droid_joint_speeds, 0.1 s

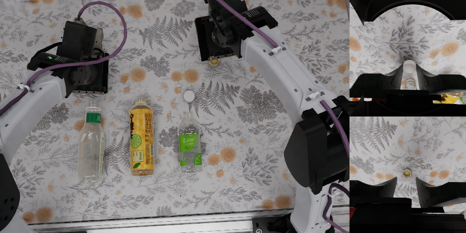R joints 20 127 106 -45 3 10, 470 -151 61, 39 7 -92, 15 -99 -1, 57. L joints -18 118 84 -36 -5 -11, 408 176 19, 33 -4 -94, -12 -99 0, 40. Camera 166 -17 777, 18 -2 -98, -7 -100 1

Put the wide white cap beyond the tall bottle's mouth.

[0.00, 0.19, 0.07, -0.01, 0.01, -0.01, 0.41, 0.01, -0.07, -0.01, 0.02, 0.01, 0.02, 0.34]
